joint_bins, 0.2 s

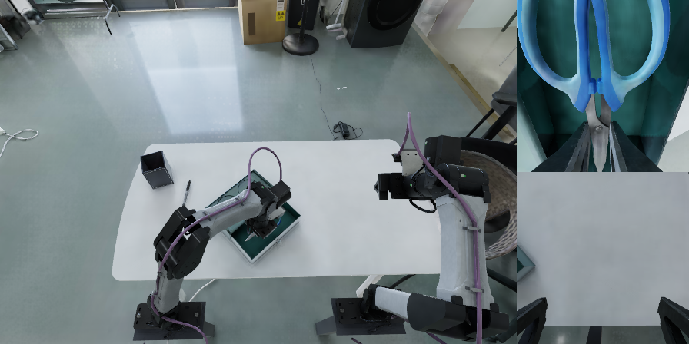R joints -12 75 92 -79 -6 -10, 277 -355 304, 47 1 -88, -1 -100 -1, 90. L joints -50 116 90 -65 -3 -1, 251 29 77, 3 6 -100, -75 -66 -6, 15. Camera -86 31 935, 56 -1 -83, -2 -100 -1

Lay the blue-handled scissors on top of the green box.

128 128 128 128 128 128 255 143 133 138 124 128 142 0
